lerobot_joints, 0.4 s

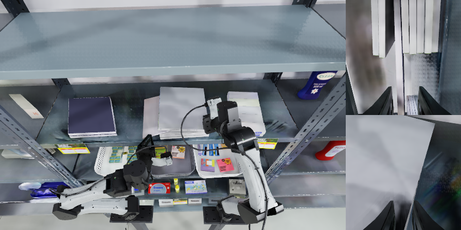R joints 21 71 106 -68 0 0, 282 -122 439, 79 30 -53, 36 -93 0, 21. L joints -80 37 53 -17 -74 91, 185 115 411, 100 -9 0, 0 3 -100, 29. Camera -250 0 1093, 64 3 -77, 2 -100 -2
{"right_j1.pos": 20.9, "right_j2.pos": 70.6, "right_j3.pos": 105.9, "right_j4.pos": -67.5, "right_j5.pos": 0.0, "right_j6.pos": 0.0, "right_grip.pos": 22, "left_j1.pos": -79.6, "left_j2.pos": 36.6, "left_j3.pos": 53.0, "left_j4.pos": -17.1, "left_j5.pos": -74.2, "left_j6.pos": 90.9, "left_grip.pos": 29}

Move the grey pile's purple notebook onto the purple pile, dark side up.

{"right_j1.pos": 21.2, "right_j2.pos": 70.9, "right_j3.pos": 106.3, "right_j4.pos": -68.1, "right_j5.pos": -0.8, "right_j6.pos": -0.1, "right_grip.pos": 11, "left_j1.pos": -67.8, "left_j2.pos": 41.7, "left_j3.pos": 53.9, "left_j4.pos": -12.2, "left_j5.pos": -68.9, "left_j6.pos": 90.5, "left_grip.pos": 30}
